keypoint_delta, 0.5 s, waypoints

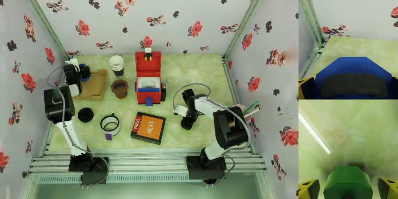R 222 961 389, 1 100 -2, 49 1 87, 66. L -452 871 718, -19 39 90, 98 0 20, 88. Camera 985, -1 87 49, 100 1 0

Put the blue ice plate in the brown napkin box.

R500449502498500495503500503 L516466450511500499501498505
